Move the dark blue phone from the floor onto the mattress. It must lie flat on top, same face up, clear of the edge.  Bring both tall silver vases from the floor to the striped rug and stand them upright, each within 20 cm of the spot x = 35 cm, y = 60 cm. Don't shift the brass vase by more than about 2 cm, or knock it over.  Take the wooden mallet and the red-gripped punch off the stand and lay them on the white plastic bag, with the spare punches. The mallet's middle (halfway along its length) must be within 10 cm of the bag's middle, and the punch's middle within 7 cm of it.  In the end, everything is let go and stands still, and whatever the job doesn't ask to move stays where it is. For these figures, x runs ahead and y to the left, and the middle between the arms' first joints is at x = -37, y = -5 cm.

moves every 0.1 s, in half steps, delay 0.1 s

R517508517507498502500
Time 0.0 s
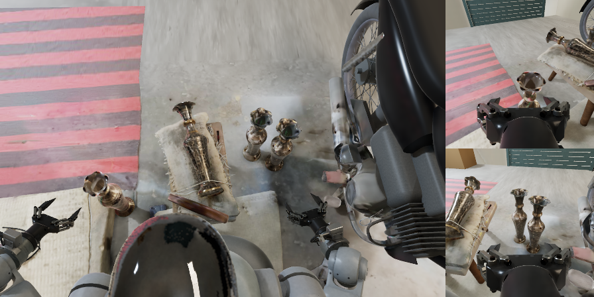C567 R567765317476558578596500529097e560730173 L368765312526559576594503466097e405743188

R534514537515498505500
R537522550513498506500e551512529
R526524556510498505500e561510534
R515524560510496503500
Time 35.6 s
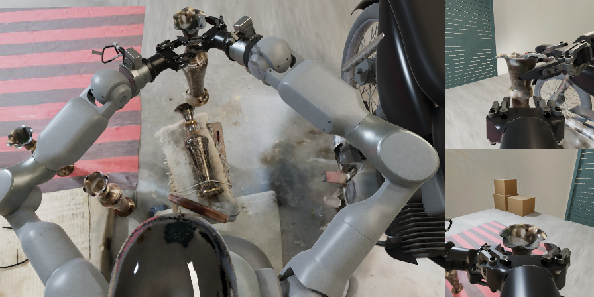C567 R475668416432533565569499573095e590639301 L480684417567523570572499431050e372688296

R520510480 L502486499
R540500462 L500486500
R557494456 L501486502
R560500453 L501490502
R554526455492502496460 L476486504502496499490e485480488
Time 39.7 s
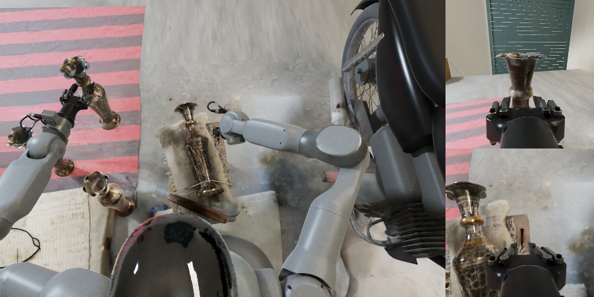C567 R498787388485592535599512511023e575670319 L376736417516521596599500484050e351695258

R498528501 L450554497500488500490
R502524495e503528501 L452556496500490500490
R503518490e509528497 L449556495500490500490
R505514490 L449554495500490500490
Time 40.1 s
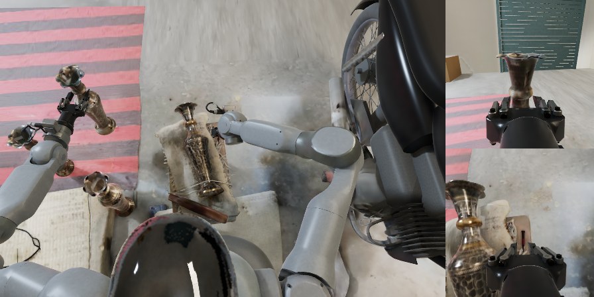C567 R497790390485592535599512511023e574674320 L367747416509521597600500491050e352698259

R507512491 L449554495500490500490e511532500
R509514490 L450556497500490500490e513536502
R509514488 L452552496500490500490
R507514489 L452550496501490502490
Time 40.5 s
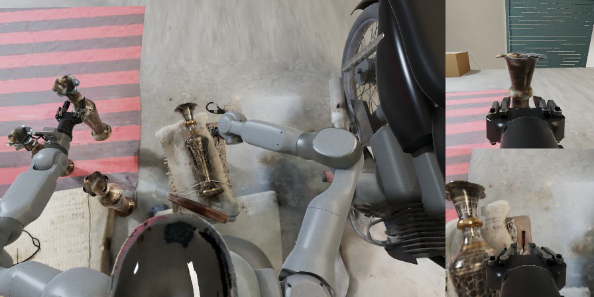C567 R497789390484592535599513510023e575675320 L358760415502522598600499498050e355704259

R507514489e508518497 L453554493500490500490
R507514489e509520497 L455558493500490500490
R507514489 L458562489500492500490
R507512491 L460562489500492500490
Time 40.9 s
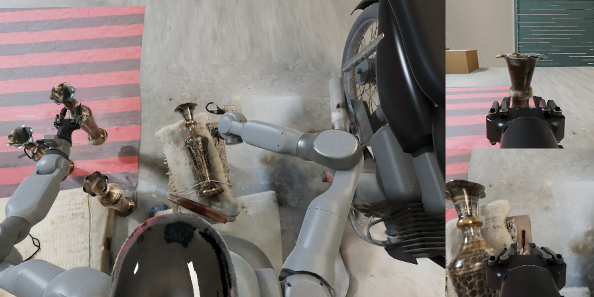C567 R497790390484592535599513510023e576677319 L350771414496521598600499504050e357709262

R509514488 L460562489500492500490
R509514488 L464564487501494502490e525544506
R506510492 L467564486499494503490e527546505
R506510492 L474538488
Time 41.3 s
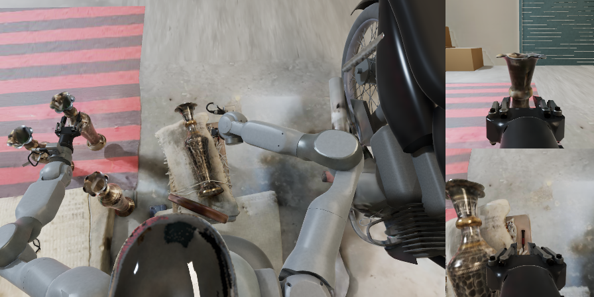C567 R497790389484592535599513510023e576677319 L345784412493521597600500508050e362716264

R506510492 L481526490
R504506494 L487528492
R502506495 L490540489
R502506495e506512498 L491526493
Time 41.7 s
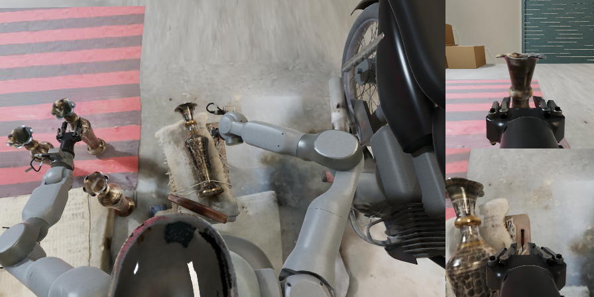C567 R498790389485593535599512510023e576677319 L342791410491521597600500509050e365721265

R502506495e506512498 L490516497
R501504496 L493518498
R501504497 L496518499
R502504495 L493512498
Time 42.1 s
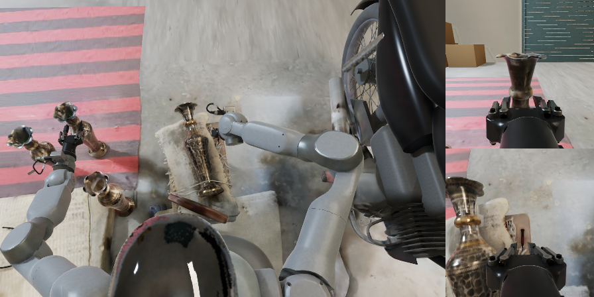C567 R498791389485593535599512511023e576678319 L342796409491522597600500509050e368724266

R503504497 L493506498
R501504497 L496506499
R501504497 L496508501
R501504497 L496508501
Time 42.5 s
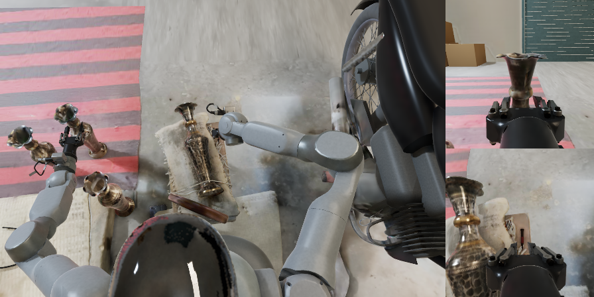C567 R498791389485593534599512511023e576679319 L342799409491522597600500509050e369726267

R501504497 L494506502
R501504497 L496508499e511512500
L497508497e508510497
L496508495
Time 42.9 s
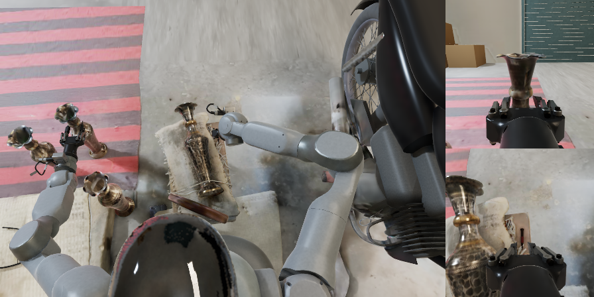C567 R498791389485593534599512511023e576679319 L342799409491520597600500509050e371727268

L499508496
L499508496
L499508496
L499508496
L499508496
L499506496
L499506496
L499506496
L499506496
L499506496
L499506496
L499506498
L499504498
L499504498
R499504503 L501504497500500500540
R499506504 L501504497500500500540
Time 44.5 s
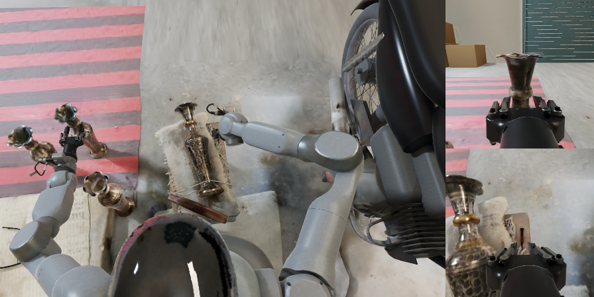C567 R498791389485593534599512511023e576679319 L341799409491521597600500509052e371728268

R498508505 L502502499500500500540
R495508504 L503496503502500499523
R497510503 L504496505502500499509
R497508503 L504494505
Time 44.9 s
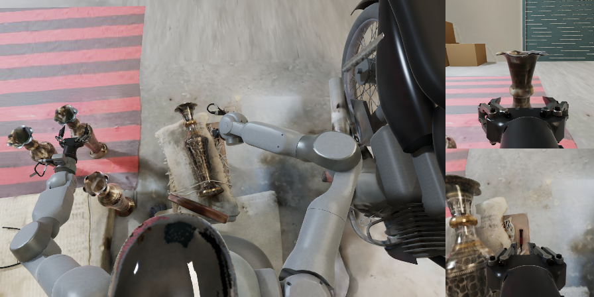C567 R498793390485593534599512510023e576680319 L341800408490522597600500510095e371728268

R497506503 L504494505
R495506504 L504494505
R495510504 L504492505
R495510504 L506492506
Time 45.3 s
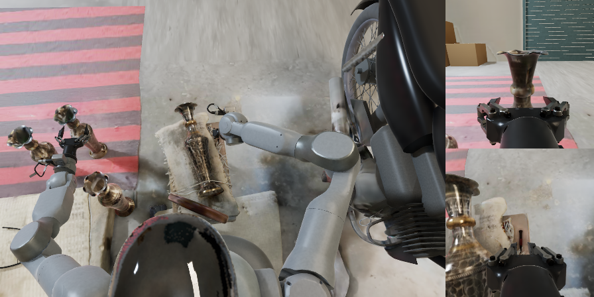C567 R498794391485593534599512510023e575681320 L340801408490522597600500510096e371728268

R495510504 L506492506
R495506504 L506492504
R494506502 L506492504
R495508504 L504494505
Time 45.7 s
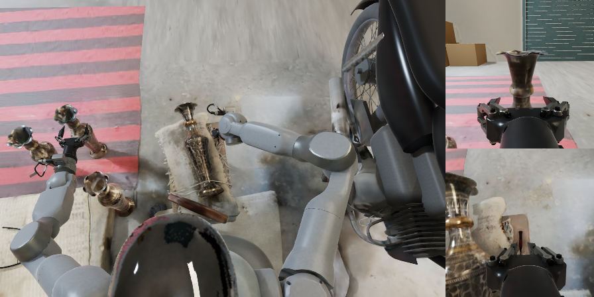C567 R498796391485593534599512510023e574682320 L341800408490522597600500510096e371728268

R495510504 L504494505
R495510504e485496505 L504494505
R494506502e487492505 L506494504
R495502504 L506494504
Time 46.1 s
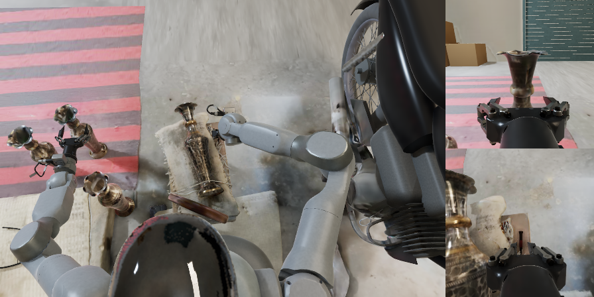C567 R498799392485593534599512511023e572682320 L340801408490522597600500510096e371728268

R495502504 L506494504
R495504504 L506494504
R496508501 L506494504
R496508501 L504494505
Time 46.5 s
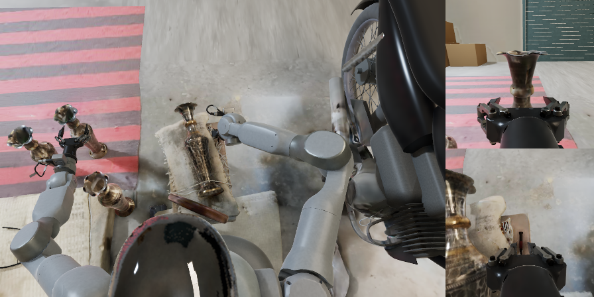C567 R498799392485593534599512511023e571682321 L340800408490521597600500510096e371728268

R496508499 L504496505
R496506501 L501496504
R496508499 L499496503
R500500500 L500500500
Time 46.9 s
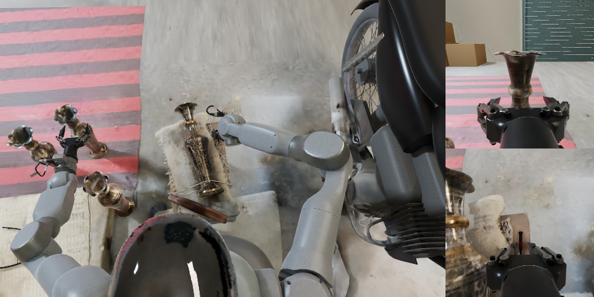C567 R498801392485593534599512511023e571683321 L341800409491521597600500509096e372728268

hold
hold
hold
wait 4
R498502501500500500489 L503494473
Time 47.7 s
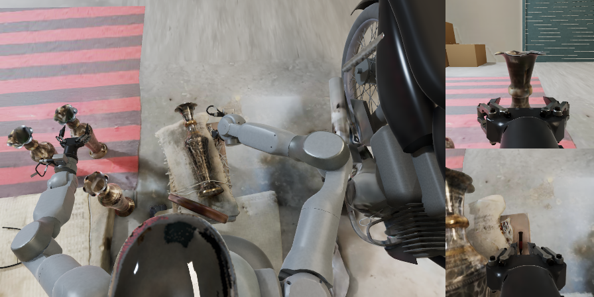C567 R498801392485593534599512511023e571683321 L341800409491521597600500510096e371728267

R498504501500500500489 L506488445
R498504501500500500492 L509486431
R497504499 L520482436
R495502498500500500487 L521482435496504499500
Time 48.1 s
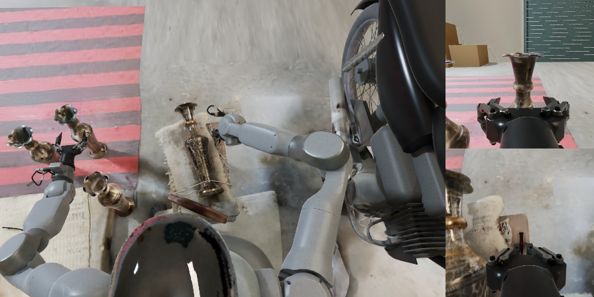C567 R498801393485593534599512510012e571683321 L341798397490521597599501511096e364723257

R495502498500500500488 L514480433493504498500e459456434
R495502498500500500492e491490503 L511476435489504498500e460448436
R495502498500500500492e491490503 L511474437485502499500
R499476498500498500492 L508466440483502500500
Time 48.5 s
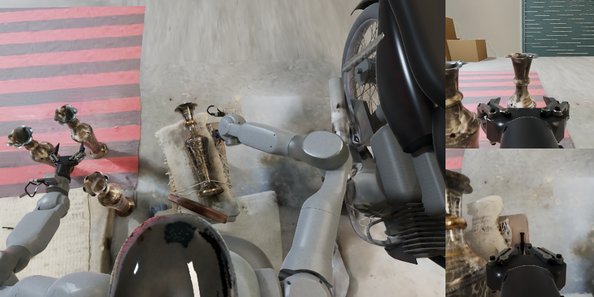C567 R498801393485593534599512510008e571682321 L342795383491528596600501509096e355713245

R504452499 L514470438480506499500
R516436497 L511472437478506497500
R523436488 L506472434478504497500
R537460468499502498492 L508474433478504499500
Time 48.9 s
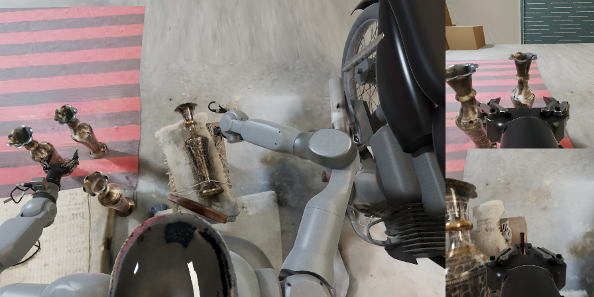C567 R500793392485593534599511511008e574677320 L341788370493541591600501507096e348693238

R546482456499504496492 L508476433477504500500
R550500448 L508474433477504500500
R550504450499502496492e553504470 L506474434478506499500
R552506450498504494492e551508469 L507476432476506498500
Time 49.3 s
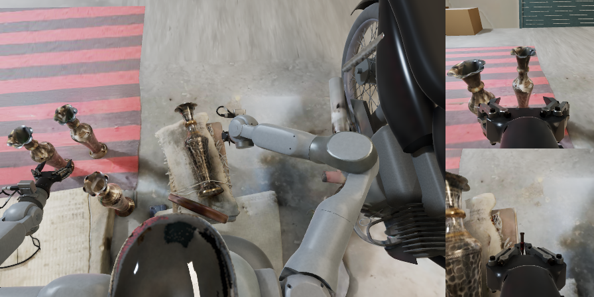C567 R510790384488593534599509509008e583673315 L341782357495555583600502505096e347673234

R545506448 L503476431476504498500
R548506449499502498492 L506474432478504499500
R552508450501504496492 L504478428477502500500e525404510
R550506450 L509480429476502498500e528408513
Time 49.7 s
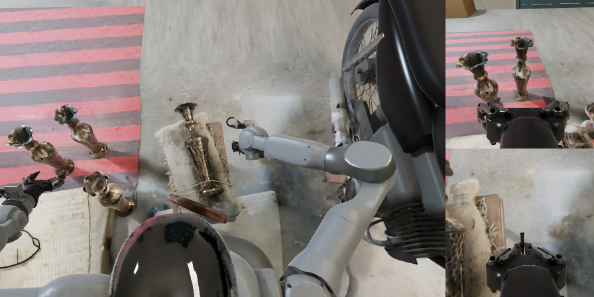C567 R520792374492594533600506507008e593674309 L341777343497568573600501503096e349654233

R550506448499502496492 L512480432477504500500
R552508450 L518486430474504499500
R548508451499502498492 L521492427474502499500
R550508448499504498492 L529498432476502498500
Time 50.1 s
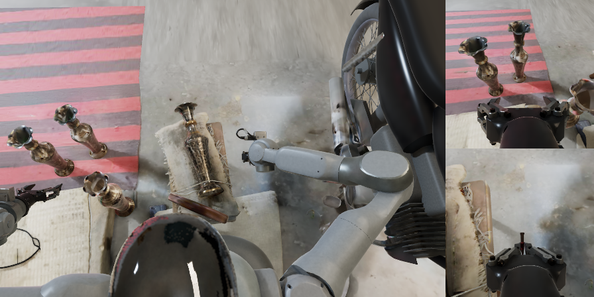C567 R530794364495594533600503506008e601673302 L343773329499580560600501501096e355638235

R550508448501504496492 L537506432476502498500
R549510446 L545516442478500499500
R548512445 L552526450480498499500
R548510449500502500492 L559530456482500498500
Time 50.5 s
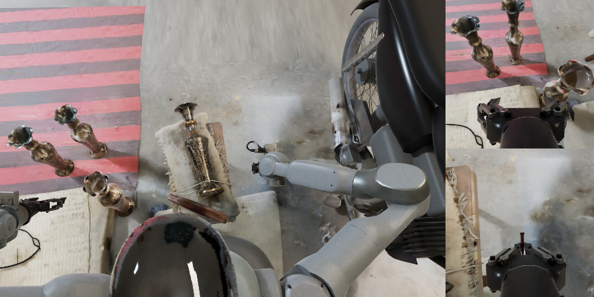C567 R540796353498594533600501505008e609673294 L350775317499589546600500501096e359631236

R548512449499504498492 L556534467487500498500
R545512448 L558540477489498500500
R545512448 L561542480490498497500
R547514447 L563542486492498496500
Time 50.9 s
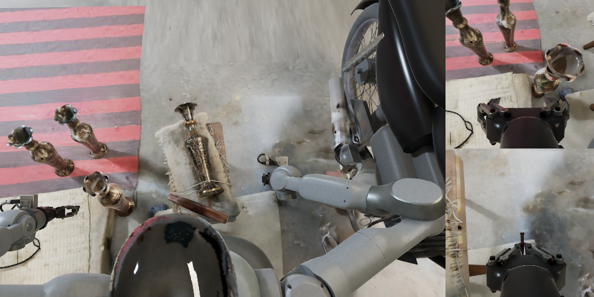C567 R550799343499594533600500504008e616674284 L360782311499592538600500503096e357634238

R547514447500504500492 L561546491494498500500
R546514445 L563546492496498499500
R542516445 L561546493495498498500
R546518443 L559546494495498498500
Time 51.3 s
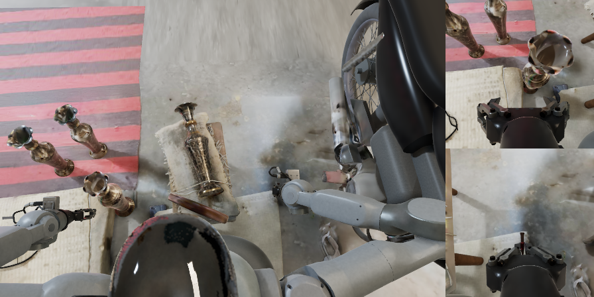C567 R560802333500594533600499503008e622675272 L372792309499594534600500505096e352645239

R545518442 L558546496497496499500
R545518442 L558546496497498499500
R545520442498504501492 L560546496495498498500
R546520443 L556544497
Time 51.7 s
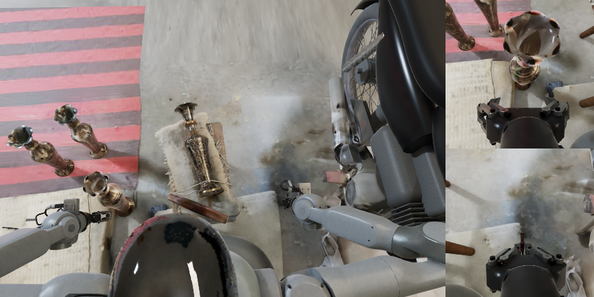C567 R569806323500594533600499503008e626676258 L383801308498595531600499508096e348662237

R544518444 L557544499497498499500
R546518443 L556546497496496499500
R546518443501504502492 L555544500496496499500
R546518443 L552542503
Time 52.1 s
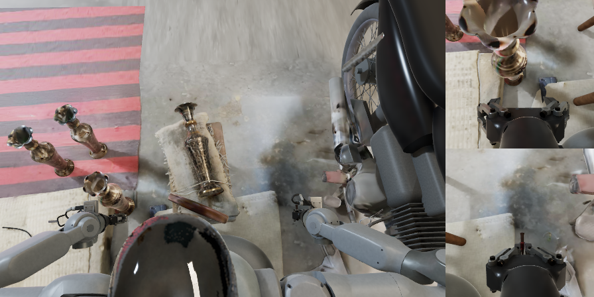C567 R578810312500594533600500502008e628677242 L395811307498596528599499510096e347684234

R549520442 L552544503498498501500
R550520444 L552546496496496499500e528602488
R549520446 L552546498496496499500
R549522446500506500492 L551546499496496499500
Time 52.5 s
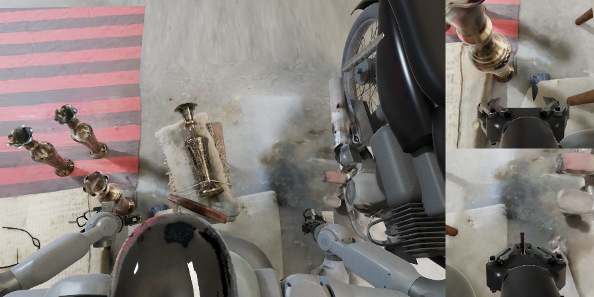C567 R587814301499594534600500502008e627677227 L406820307498597526599499512096e352705231

R547522447 L552546498
R547522447 L549546500496498501500
R547524447 L548548498494496502500
R547526447e487502452 L545552501e533554522
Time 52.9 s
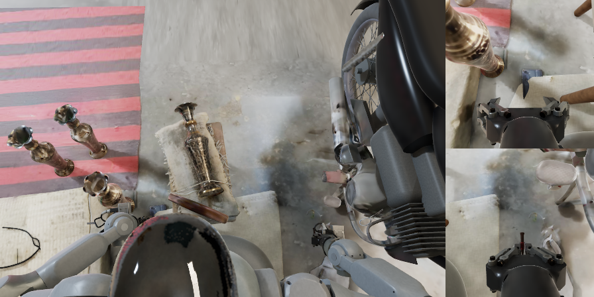C567 R596818290499594534600500500008e625676217 L417830307498597523599499515096e359721231

R544528446e485506452 L540556500496498499500e530546525
R543528447 L529562504
R541530449 L522566509
R541534447502504499492 L511570507
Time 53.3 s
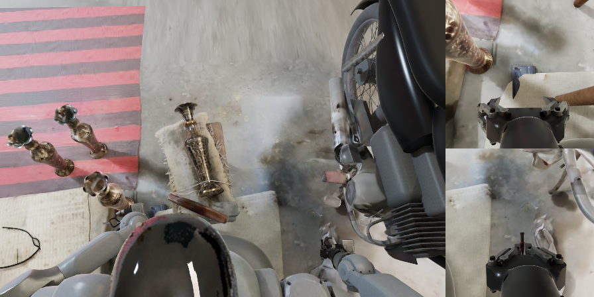C567 R604824280500594534600500500008e623676210 L425842307498598521599498516096e367732235

R539536442e493508481 L501572510
R536536445e494512483 L496572512499498503500
R533540450 L494552508
R531544449 L496530506e505506521
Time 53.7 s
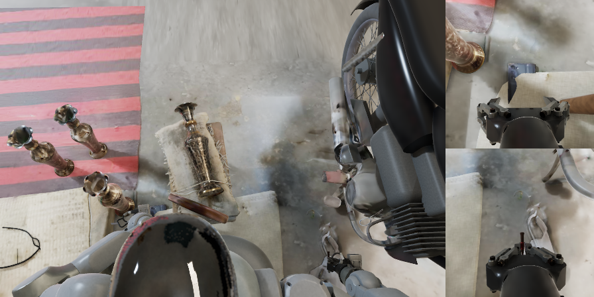C567 R611831269500594534600500499008e622677208 L427855309498598520599499517096e373738237

R528544448 L494520506e499500522
R522548454 L495512504
R518554455 L496504499
R516556454e482550466 L501500504
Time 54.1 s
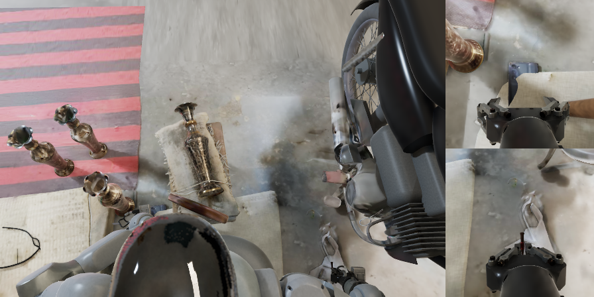C567 R616840260500594535600500499008e622683207 L426859310497598520598499517096e374739240

R514562463e476560462 L501498504
R513564476502504499492
R512560485 Le493492515
R506542487 Le491490516
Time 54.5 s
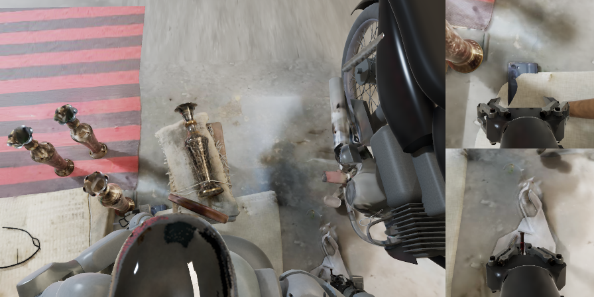C567 R618852254500594535600500499008e618694202 L427859310497598520598499518096e374739240

R505534496 L497498503
R505532502
R506528504
R504522501
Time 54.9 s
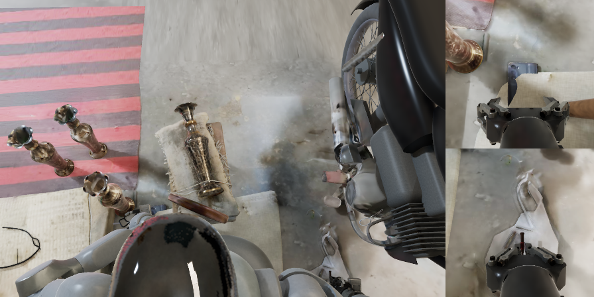C567 R619859252501594535600500498008e615701200 L427859310497598520598499517096e373738242

R501514502
R501512502
R499512504
R499512504 Le495494510
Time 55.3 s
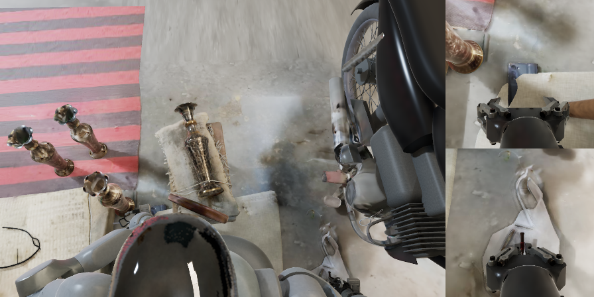C567 R620863252501594535600500498008e614705200 L426859310497598520599499517096e373738242

R499512504 Le494494513
R499512504
R499510504
R499506504
